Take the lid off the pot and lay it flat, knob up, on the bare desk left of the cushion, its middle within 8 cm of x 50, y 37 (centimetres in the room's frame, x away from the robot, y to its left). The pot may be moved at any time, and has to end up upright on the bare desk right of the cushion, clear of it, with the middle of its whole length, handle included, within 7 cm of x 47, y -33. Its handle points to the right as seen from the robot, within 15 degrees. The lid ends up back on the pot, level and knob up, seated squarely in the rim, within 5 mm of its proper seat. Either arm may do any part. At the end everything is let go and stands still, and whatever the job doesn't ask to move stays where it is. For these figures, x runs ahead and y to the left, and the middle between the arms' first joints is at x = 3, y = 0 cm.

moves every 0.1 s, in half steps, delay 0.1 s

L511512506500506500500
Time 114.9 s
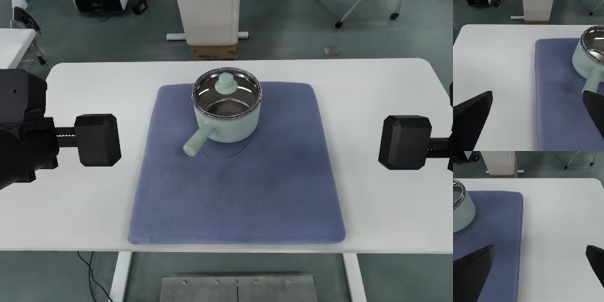C556 R568583316500563577600502499087 L443582319502564577600499498087

L525522512499510501500
L546542522496518501500
L560554528496526501500
L576572535494532503500
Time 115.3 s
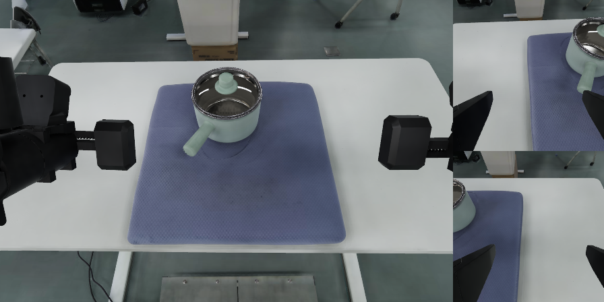C556 R568583316500563577600502499086 L449588322508566575599500490086

L583576540496536504500
L587580541494538503500
L586580540494538503500
L576572535494532503500
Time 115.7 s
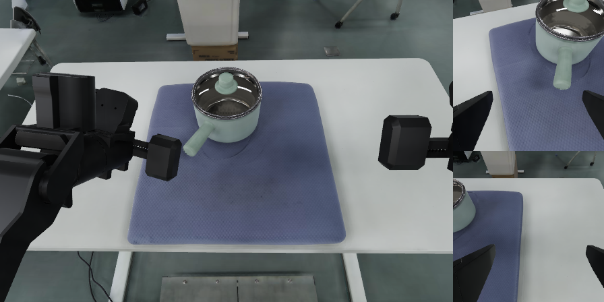C556 R568583316500563577600502499086 L465604330525569568594500466086

L567562532496528501500
L546542522496520501500
L534528515499514501500
L515512507500508500500
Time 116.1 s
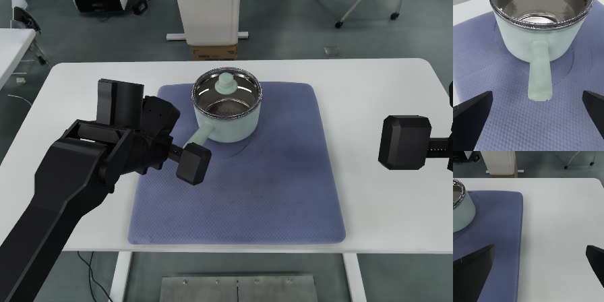C556 R568583316500563577600502499086 L477615335535572560587500450086

L506504503
hold
hold
hold
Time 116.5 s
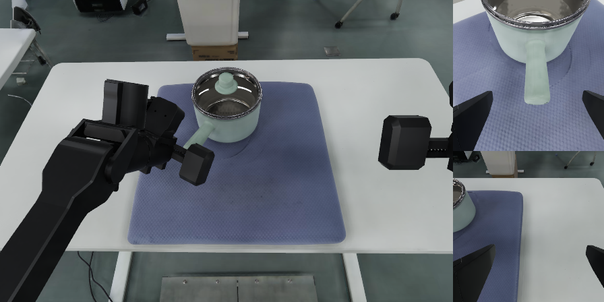C556 R568583316500563577600502499086 L478616335537572559585499448086

L508510511501500501473
L517526523501500501473
L525540534500500500486
L525546540500500500508
L541534519499488499500
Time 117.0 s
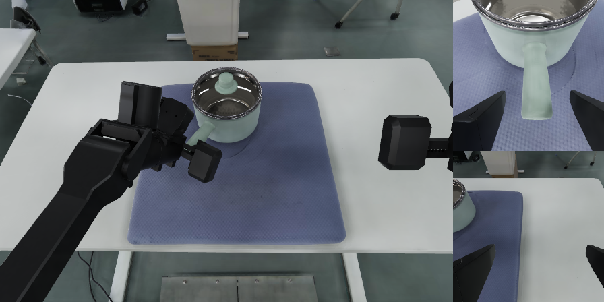C556 R568583316500563577600502499086 L482622340536572559585500447061

L554518498499478499500
L561504483500470497500
L558502480501468499500
L560502481499466499500
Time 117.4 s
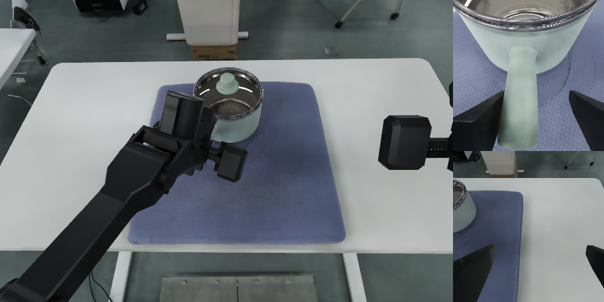C556 R568583316500563577600502499086 L492626340527572564592500461060

L558498485499466499500
L562500493499482499500
L568500496
L550488494
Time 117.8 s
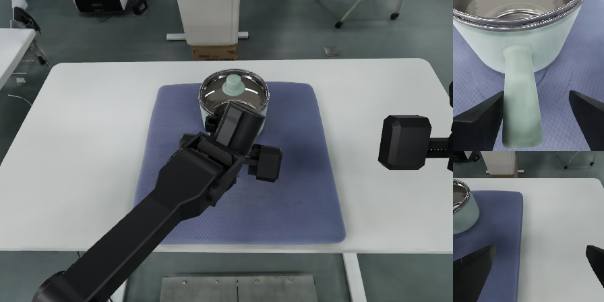C556 R568583316500563577600502499086 L504626338515572568597500478060

L528478492
L502444493503502500500
L489418494506504497500
L477420519521508493500
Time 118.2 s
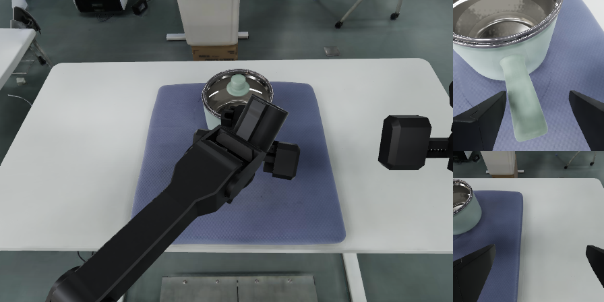C556 R568583316500563577600502499086 L509619337517571568597500476060

L474430548537514487500
L472448566545518487526
L475456566547518485526
L478462560543516487514
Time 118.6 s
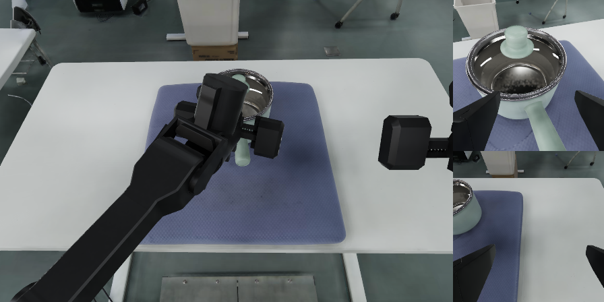C556 R568583316500563577600502499086 L504606346529551581594499467080

L481468555538514488500
L487472538528510492500
L491482525520508495500
L497494511509504497500
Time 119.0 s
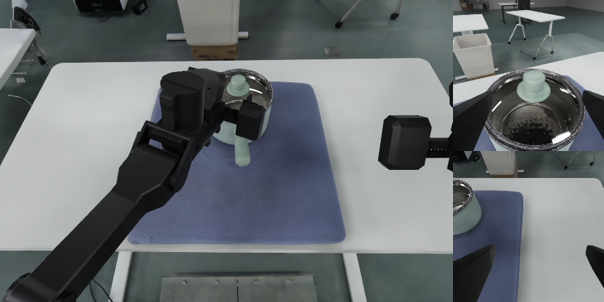C556 R568583316500563577600502499086 L500600356539528588591500459086

L499502504
hold
hold
hold
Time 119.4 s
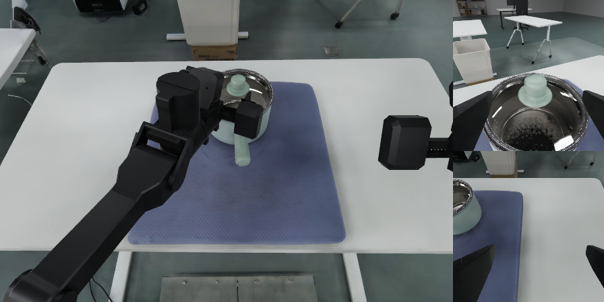C556 R568583316500563577600502499086 L500599357541526588591500458086

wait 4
L505508514500500500474
L512518527500500500474
L519524543500500500488
L522524551500500500509
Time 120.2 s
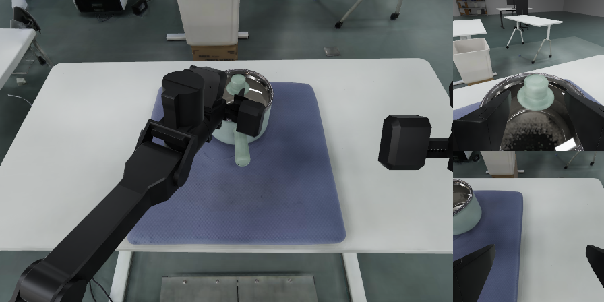C556 R568583316500563577600502499086 L501602360541526588591500458057

L519518546
L516510534
L510504519500500500460
L504502507500500500460
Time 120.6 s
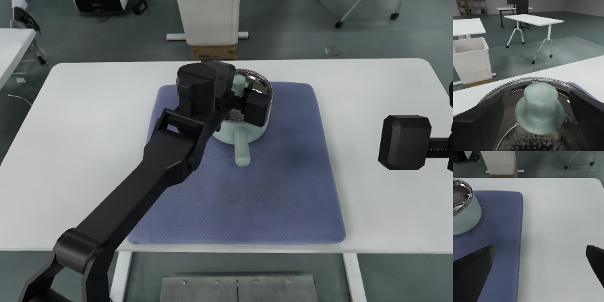C556 R568583316500563577600502499086 L505605368541526588591500458053

L500498503500500500460
L501502501500500500472
L500504500500500500474
L500504500500500500474
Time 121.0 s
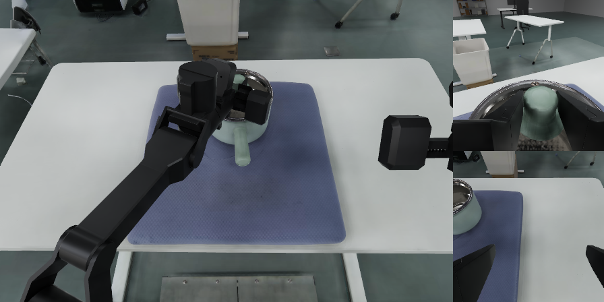C556 R568583316500563577600502499086 L505605369541525588591500458027

L500484500499500501474
L500466500
L500456500
L500450500
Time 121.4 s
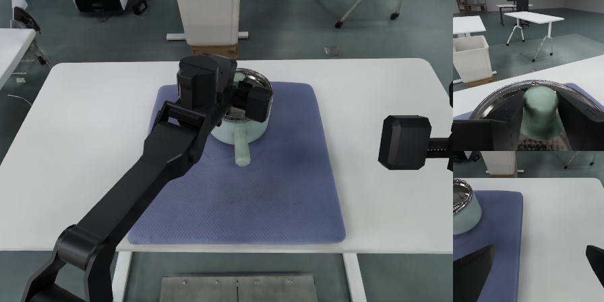C556 R568583316500563577600502499086 L505602369540528587591500458027

L500468500
L500486500
L500494500
L500492500
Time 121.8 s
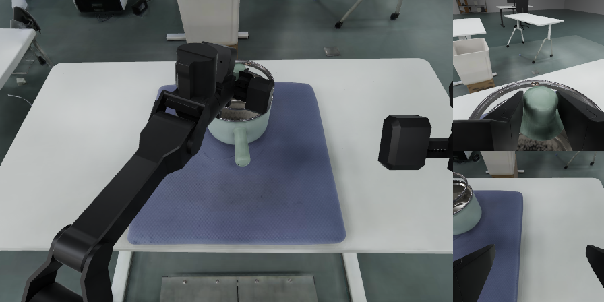C556 R568583316500563577600502499086 L505598369540527587591500458027

hold
L500494500
hold
hold
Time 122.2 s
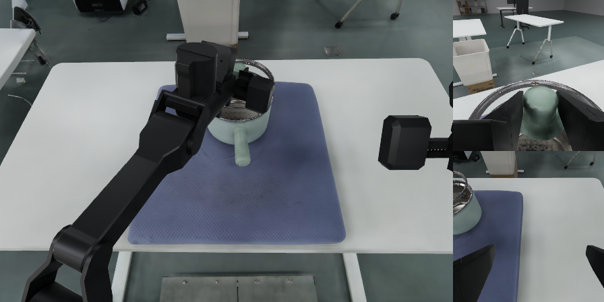C556 R568583316500563577600502499086 L505597369540527587591500458027

hold
L482500495500496500490
L463500491500494500490
L434500486500488500490
L413498481499484499490
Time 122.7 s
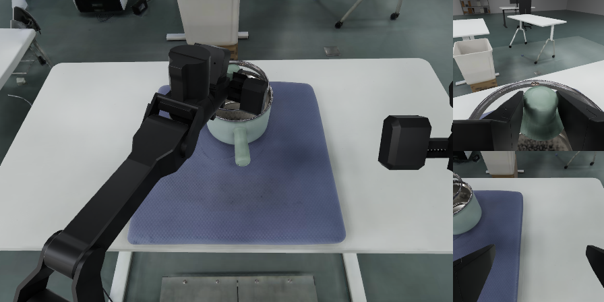C556 R568583316500563577600502499086 L500598368538527589592500461027

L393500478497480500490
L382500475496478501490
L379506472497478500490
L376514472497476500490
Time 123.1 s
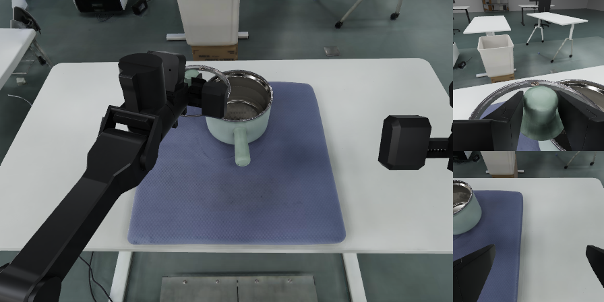C556 R568583316500563577600502499086 L479597364525528593597500474027

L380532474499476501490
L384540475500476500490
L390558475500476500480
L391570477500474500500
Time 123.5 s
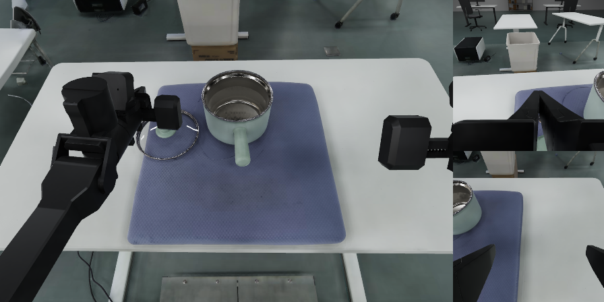C556 R568583316500563577600502499086 L454602358509528596600500491000

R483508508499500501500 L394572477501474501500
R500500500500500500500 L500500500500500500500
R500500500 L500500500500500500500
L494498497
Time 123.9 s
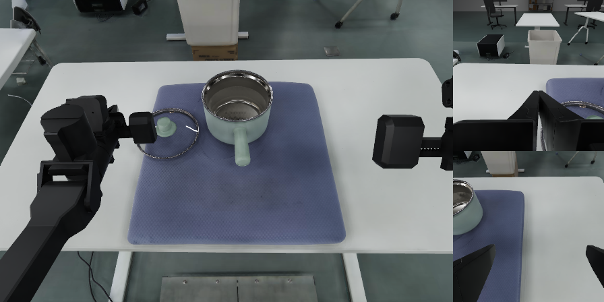C556 R567584316499564577600502499086 L443608356500527596600501500000

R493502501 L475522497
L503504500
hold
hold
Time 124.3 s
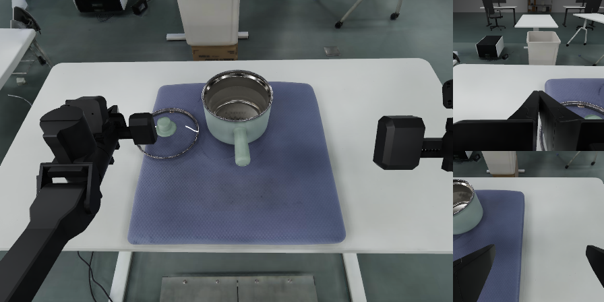C556 R567584316499564577600502500086 L441610355498527596600501502000

hold
L511512495500504500540
L524518491500506500540
L547536482500512500540
L563546478500516500540
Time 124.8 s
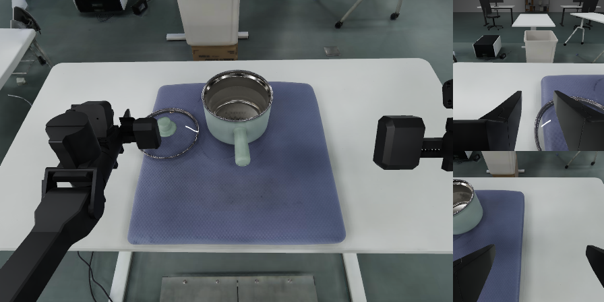C556 R567584317499564577600502500086 L444612354501527596600501499039

L567548477500518500538
L564546477499518499526
L547534482500514500500
L536524488500510500500
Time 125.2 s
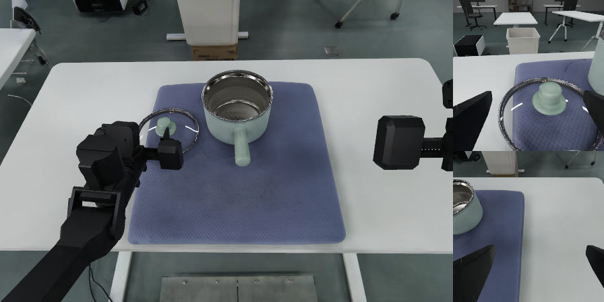C556 R567584317499564577600502500086 L457621349512527596599500487087

L517512495
L504506499
hold
hold
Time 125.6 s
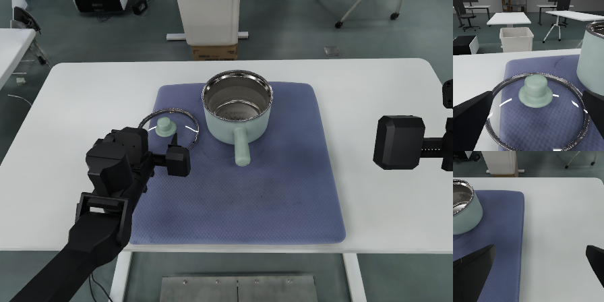C556 R567584317499564577600502500086 L460623348515526595599500484086

hold
hold
L503504500
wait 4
L503508514500500500474
L504518530500500500474
L508520545503500500488
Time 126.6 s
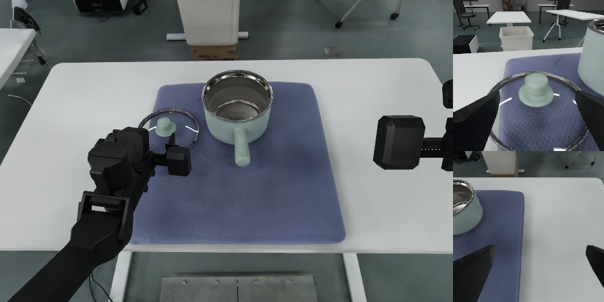C556 R567584317499564577600502499086 L460625350515527595599500484062

L509520555503500500508
L509514550
L508508540
L502502520500500500460
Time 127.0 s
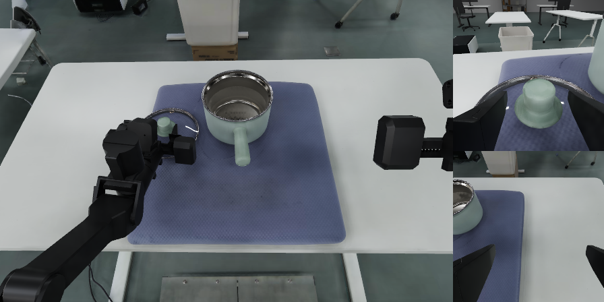C556 R567584317499564577600502499086 L462629359515526595599500484058

L503500509500500500460
L501500501500500500460
L501500501500500500471
L500502500500500500473
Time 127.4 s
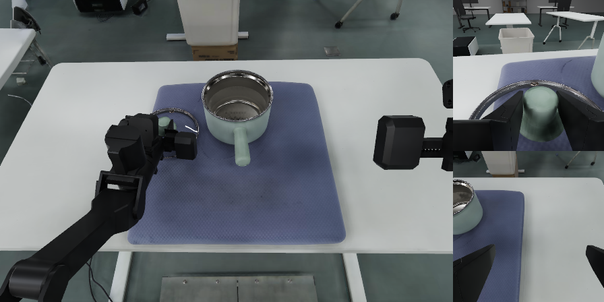C556 R567584317499564577600502499086 L462628361515525596599500484027

L501502499500500500473
L501484499500500500473
L500466500
L500456500
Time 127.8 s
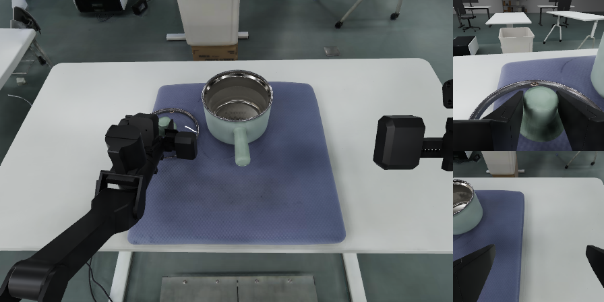C556 R567584317499564577600502499086 L462628361515526595599500484027

L499448501
L499466501
L499482501
L500490500
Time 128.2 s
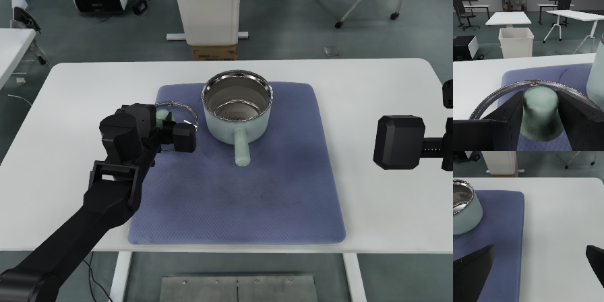C556 R567584317499564577600502499086 L462622361515527595599500484027

L499492499
L500490500
L500494500
L500494500
hold
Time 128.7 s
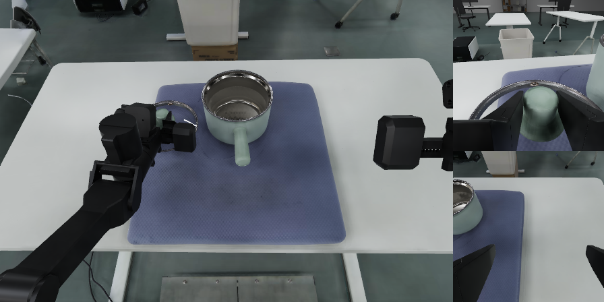C556 R567584317499564577600502499086 L462621361515526595599500484027

hold
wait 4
L482502495500496500490
L463502491497492500490
L434500483497486500490
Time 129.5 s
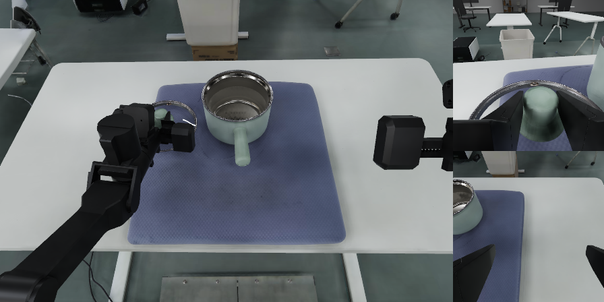C556 R567584317499564577600502499086 L460621361514526596599500486027

L413500479497480500490
L389502474497474500490
L382506470497472500490
R483506508497498503500 L379516470499472501490
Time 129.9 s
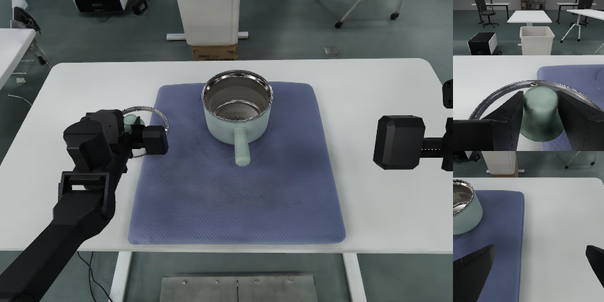C556 R567584317499564577600502499086 L442621356500528596600500500027

R467512515 L380528471500472500490
R440526530494498506500 L389544471503472500490
R420536541491498508500 L399556473503474500490
R399546545488496511500 L432570482501484501490
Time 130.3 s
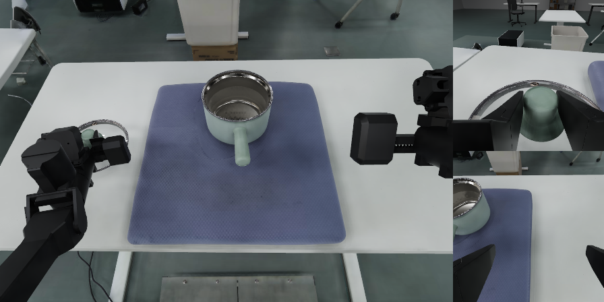C556 R558587321497566575600504501086 L418627350481527594598500520027

R390550545490496510500 L461576491501494501490
R385558536491496508500 L485562495
R385562528491496508500 L496546499
R385566516491496508500 L500522500
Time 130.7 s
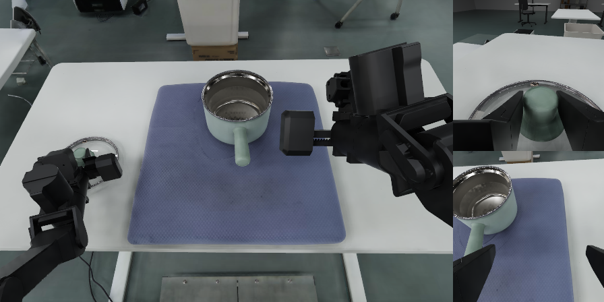C556 R536598328491570570599510503086 L411640348476526594597501525027

R385568511493498507500 L500506500
R399564508494498506500 L500504500499500499534
R409556504496498504500 L500506500499500499534
R436540503 L500504500499500499531
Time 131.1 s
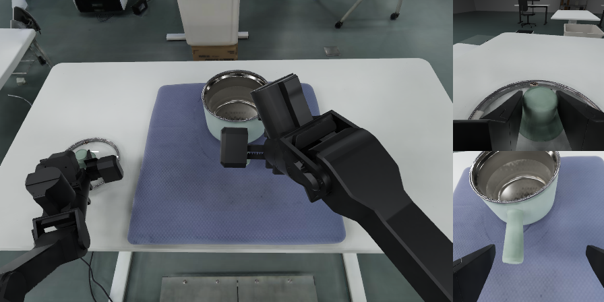C556 R514612330486573567599514504086 L411641348476525594597501524039

R455528502496498501500 L500504500497498500510
R480512502
R493502501
hold
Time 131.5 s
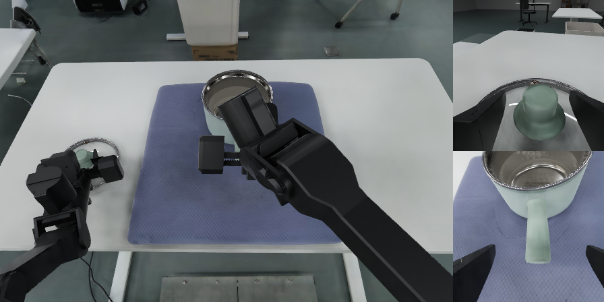C556 R506617330485574565599515505086 L411641348475526593597501525061

hold
hold
R497510511501500499474 L505494485500500500525
R495522521501500499474 L508488470500502500525
R490534532501500499488 L511480451500500500514
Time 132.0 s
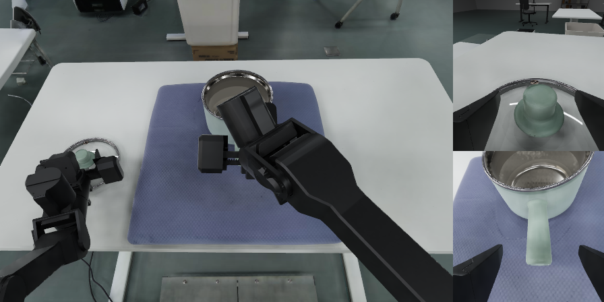C556 R506618332486574566599515505061 L411640347476526593597501525080

R489542538500500500509 L515476441
R490536532 L515480449
R494526525 L509486463
R496510513500500500460 L505492482
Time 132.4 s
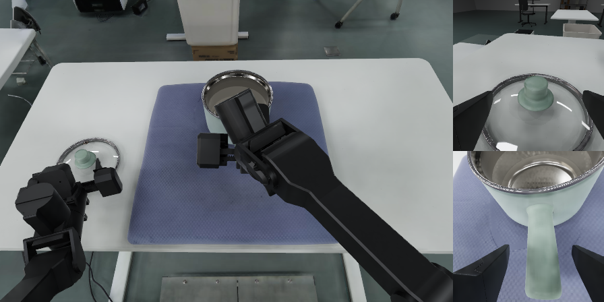C556 R505625338486574566599515504059 L414636337476526594597501525086

R499502504500500500460 L500498492
R499500501500498500460
R500500500500500500475
R500502500500500500476
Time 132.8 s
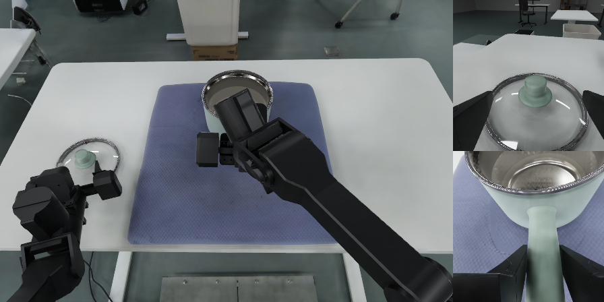C556 R504626339486574565599515505025 L414635335476526594597501525086

R500500500501500501476
R507500493500494500476
R513502485499488499490
R525500474494480497490
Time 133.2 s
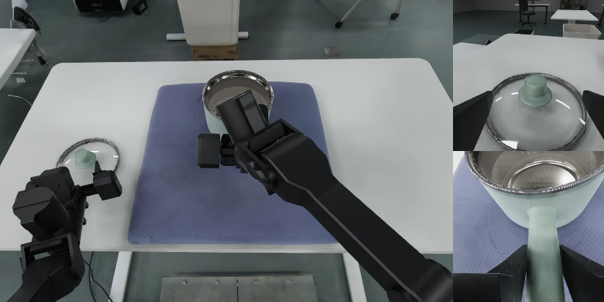C556 R505626339484574565599515507025 L414635335476526594597501525086

R529500467494474497490
R539500457492468497490
R543500450490464496490
R552502442489464494490
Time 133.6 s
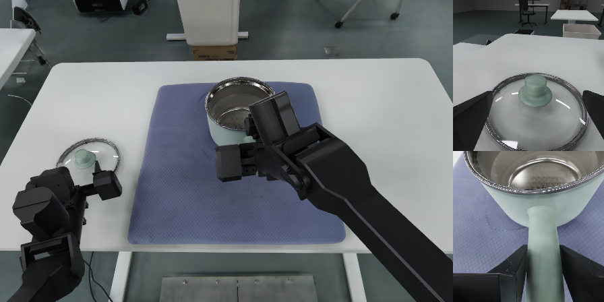C556 R512625332474577558596515524025 L414635335476526594597501525086

R556504437489466494490
R558506433487468496490
R559504432489470494490
R561502433489474491490
